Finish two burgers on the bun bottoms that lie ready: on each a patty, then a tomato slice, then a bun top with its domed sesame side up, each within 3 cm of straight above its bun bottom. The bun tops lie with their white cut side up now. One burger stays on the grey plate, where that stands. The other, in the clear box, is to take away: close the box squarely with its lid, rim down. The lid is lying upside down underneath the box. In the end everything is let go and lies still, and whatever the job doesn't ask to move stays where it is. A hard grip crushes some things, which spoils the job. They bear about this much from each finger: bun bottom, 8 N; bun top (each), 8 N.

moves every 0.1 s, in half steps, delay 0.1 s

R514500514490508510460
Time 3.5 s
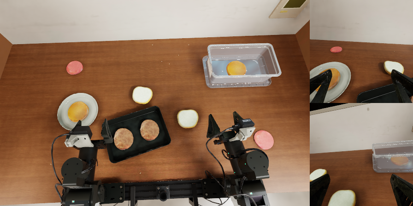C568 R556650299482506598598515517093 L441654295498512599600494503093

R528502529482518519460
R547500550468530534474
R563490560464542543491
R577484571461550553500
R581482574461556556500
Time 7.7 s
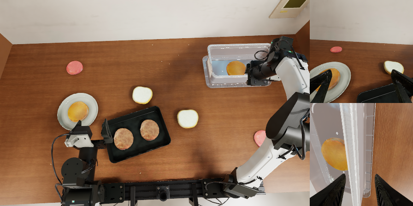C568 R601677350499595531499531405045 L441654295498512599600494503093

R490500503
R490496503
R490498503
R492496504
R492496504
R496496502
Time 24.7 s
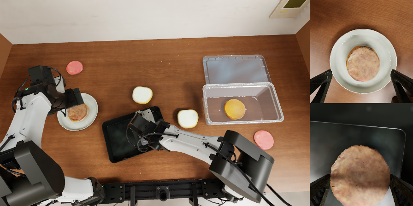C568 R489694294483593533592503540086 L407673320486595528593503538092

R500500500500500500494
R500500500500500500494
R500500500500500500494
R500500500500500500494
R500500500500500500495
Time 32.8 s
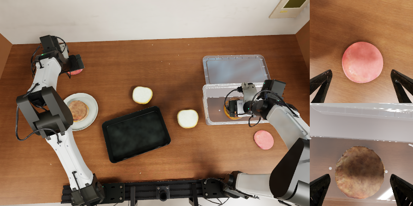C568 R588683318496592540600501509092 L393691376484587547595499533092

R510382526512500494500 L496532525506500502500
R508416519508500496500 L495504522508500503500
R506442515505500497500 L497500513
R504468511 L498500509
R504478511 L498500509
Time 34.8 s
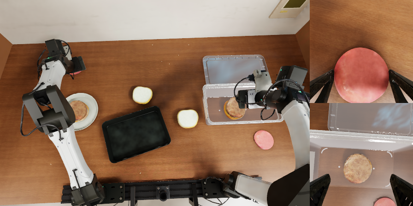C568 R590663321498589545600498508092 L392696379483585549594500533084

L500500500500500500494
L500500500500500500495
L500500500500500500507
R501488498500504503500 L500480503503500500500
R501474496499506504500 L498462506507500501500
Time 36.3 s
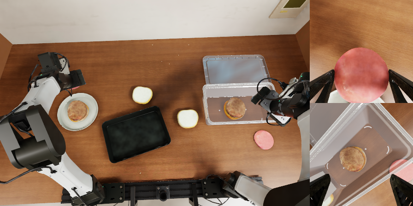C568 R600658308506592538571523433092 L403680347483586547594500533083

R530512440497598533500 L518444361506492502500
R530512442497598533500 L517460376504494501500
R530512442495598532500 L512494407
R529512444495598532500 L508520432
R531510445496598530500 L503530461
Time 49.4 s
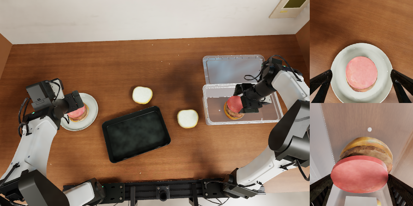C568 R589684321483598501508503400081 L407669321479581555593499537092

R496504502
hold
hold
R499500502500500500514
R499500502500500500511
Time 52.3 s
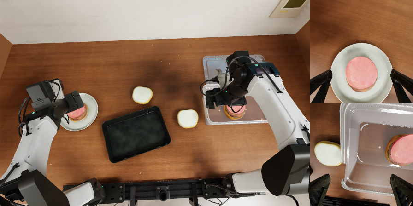C568 R558664312493600504598507519092 L407669321479581555593499537092

R459488478517398485500
R459490478517398485500
R458490479516398487500
R458490479514398486500
R458498479516398487500
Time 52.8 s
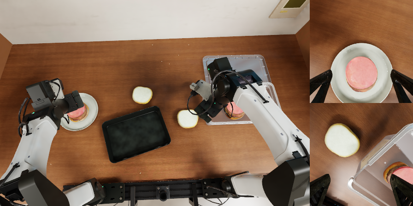C568 R547664308496600508567497574092 L407669321479581555593499537092

R456506478516398487500
R465530480513408487500
R471550482511418489500
R487562487507444491500
R497562490505466494500
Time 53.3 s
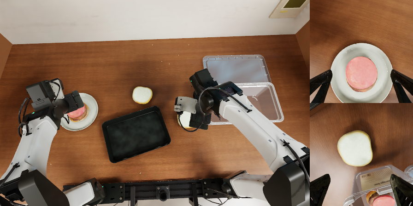C568 R537672306495599513515488598092 L407669321479581555593499537092

R504548495501482496500
R507540495498490496500
R505522497498494496500
R505510497
R505502497
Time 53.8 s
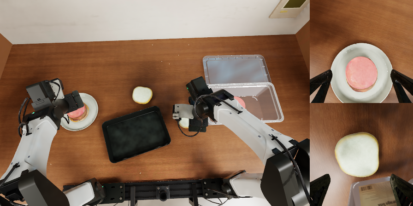C568 R537681305496599514506486599092 L407669321479581555593499537092

R505502497
R505502497
R502500497
hold
hold
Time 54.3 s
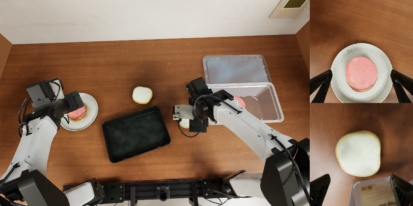C568 R538681305497599513504487599092 L407669321479581555593499537092

R497514500498498499500
R494530501494496498500
R496550499488496496500
R497562498485496493500
R498552496487498494500
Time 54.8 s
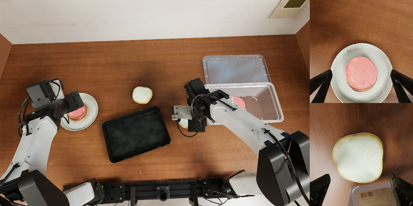C568 R537687306499600510502490600092 L407669321479581555593499537092

R498540499491498495500
R500522500
R500512500
R500506497
R498506499
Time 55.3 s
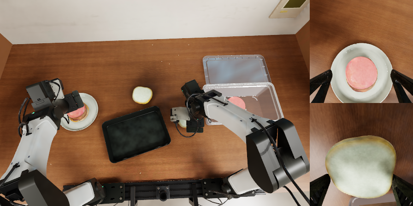C568 R537692306500600506501494600092 L407669321479581555593499537092

R498504499
R498504499
hold
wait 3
R500500500499502502495
R500500500499502502495
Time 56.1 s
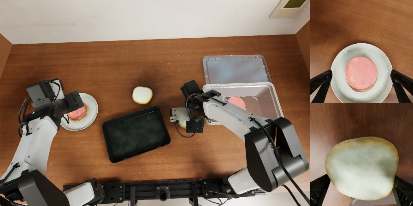C568 R537693305501600506501494600090 L407669321479581555593499537092

R500498500500500500495
R499498502500500500495
R499498502499500502495
R499498502500500500495
R499498502500500500495
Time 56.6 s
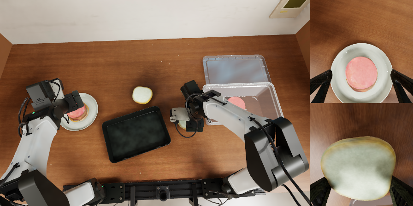C568 R537693305501600505501495600082 L407669321479581555593499537092

hold
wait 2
R499498504
R499498504
R497480508508500503500 L516498502500504487500
R496462512514500508500 L532496502501508473500
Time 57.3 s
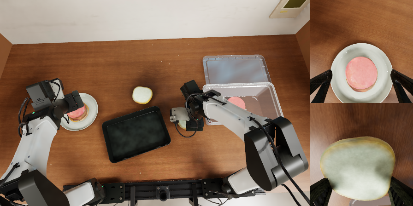C568 R537693305501600505501495600078 L407669321479581555593499537092

R490438515517502511500 L552492505503514451500
R488418516517502514500 L569488509506520438500
R461418520496514525500 L587484513508524425500
R437422524476526534500 L600480512510528416500
R409440528458536546500 L607476513511530409500
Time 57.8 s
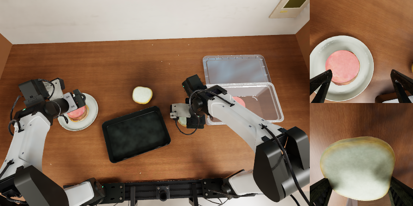C568 R534681307495600506503494600078 L416668321510583554591470529092

R399460525444544552500 L610472513512530407500
R395470519437548557500 L610468513513530406500
R391466521436550559500 L609462510513530403500
R389460522435552560500 L606458507513530403500
R386456522433552562500 L603454505513528403500
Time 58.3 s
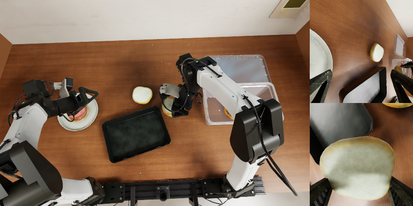C568 R514674313462588473526538589078 L436667323565558549560421513092

R387454520430552562500 L605450506513528403500
R389450522428552563500 L606448505513530403500
R392446524426552561500 L602450506511526415500
R392442524423550562500 L590452505509526428500
R422448518444536545500 L569460483487516442500
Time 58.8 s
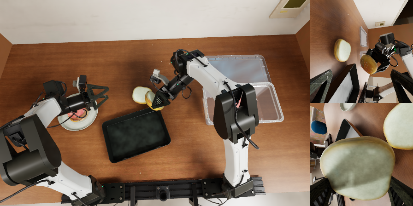C568 R493670318426554461528579555078 L453662329590514541519402491092

R426446516441534545500 L553482475476512456500
R417444518438536550500 L541494477468506467500
R422450502426532546500 L537496473460504471500
R445442472404522531500 L529504470447506471500
R457428474409516525500 L519518472440506473500
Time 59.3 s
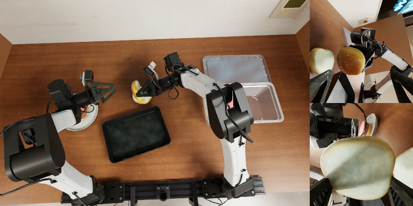C568 R478669327407523472511591540078 L458657329592501538510403478092

R461428475411514522500 L515524478452506480500
R474444469419508512500 L515516481473506489500
R484462465423504503500 L515512481485506493500
R495490468428500494500 L512510484491504495500
R500520480434500486500 L507506491
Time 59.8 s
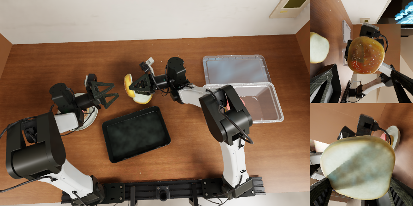C568 R472656325403499475495598519078 L460659327593500537500400501092

R503526490456500488500 L504504495
R503518492477500494500
R503512492488500496500
R503514492491500495500
R502510494
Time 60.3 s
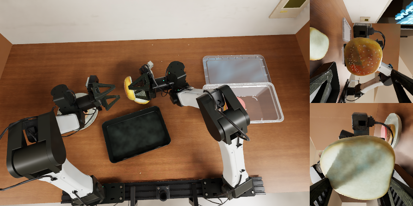C568 R472658325403499475499600501078 L460659326593500536499400502092

hold
hold
hold
L509500507
L520502510
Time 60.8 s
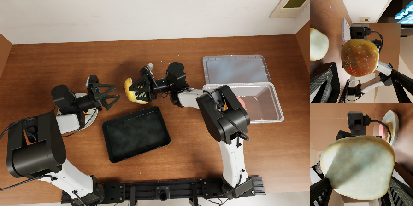C568 R472660324403500475500600499078 L461659326593500536500400500092

L532504518494496498500
R500496500 L536506526490490497500
R500496500 L527508527485488496500
R500496500 L517506526487488497500
R500496500 L504504521491488498500
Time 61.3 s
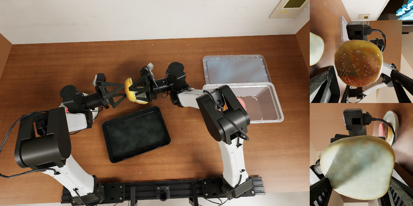C568 R472660324403500475500600499078 L468660328594499534500400499092

R500496500 L498500516496490499500
R500496500 L494500513497492500500
R500496500 L496500512497492500500
R500496500 L494500511497492500500
R500496500 L494500511500494500500
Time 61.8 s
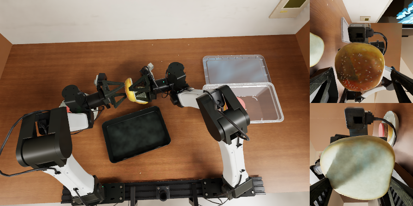C568 R472660324403500475500600500078 L469660329593500536499400501092

R500496500 L497500508
R500496500 L498500506
L498500503
hold
hold
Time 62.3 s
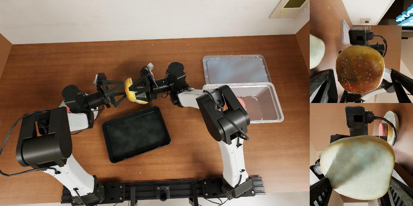C568 R472660324403500475500600500078 L468660330592500538499400502092

hold
hold
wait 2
L506500505500498500500
L515500510
L526502513500494500500
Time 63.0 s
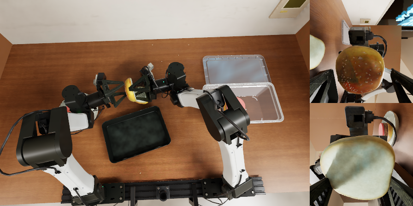C568 R472660324403500475500600500078 L469660330592500539499400502092

L533502516500492500500
L528502517498492499500
L522504515497492500500
L510504510496494499500
L505502507
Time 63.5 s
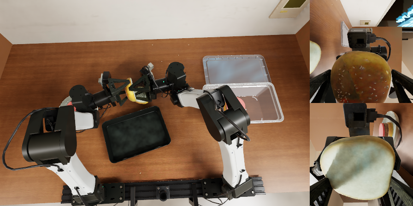C568 R472660324403500475500600500078 L474660332591500541499400501092

L503502502
L504502501
L504502501
L504502501
L503502500
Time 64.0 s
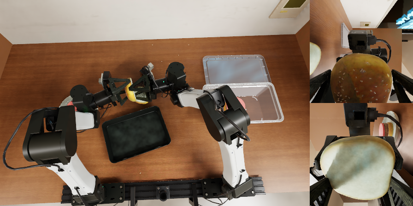C568 R472660324403500475500600500078 L474661333591500542499400502092

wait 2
L501500498500500500495
L501500498500500500495
L500500500500500500495
L500500500500500500495
L500500500500500500495
